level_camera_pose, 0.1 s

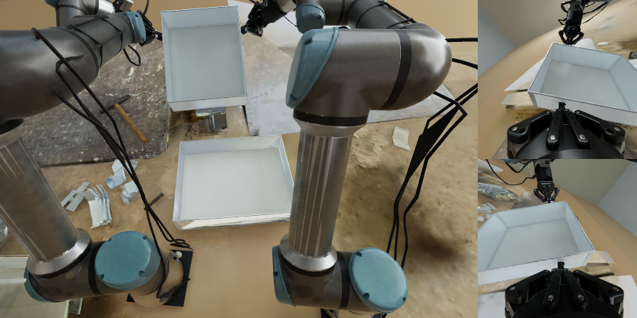R 3 451 889, -70 65 31, 6 -38 92, 0. L -294 448 857, 62 65 44, 23 38 -90, 0. Camera 766, -3 81 58, 100 3 0
R501613472430565531506462592000 L427612464562565544523538410000

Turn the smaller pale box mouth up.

R499617476429560537505453588000 L427615469562561550522547415000
